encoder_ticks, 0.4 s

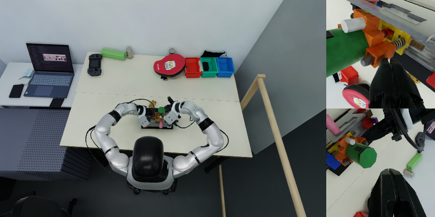R joints -92 -75 66 -4 20 -18 61, 307 -55 277, 33 61 -72, 34 63 70, 0. L joints -86 52 -87 18 3 -38 -33, 338 13 142, 20 -66 -73, -20 70 -69, 0. Camera -155 -40 1126, 48 0 -88, 3 -100 2
997,1198,2799,2002,2280,1838,2738,0,1070,2642,1055,2255,2088,1612,1674,0

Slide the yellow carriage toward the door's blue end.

1027,1240,2817,2031,2232,1825,2696,0,1078,2724,1054,2255,2078,1516,1687,0
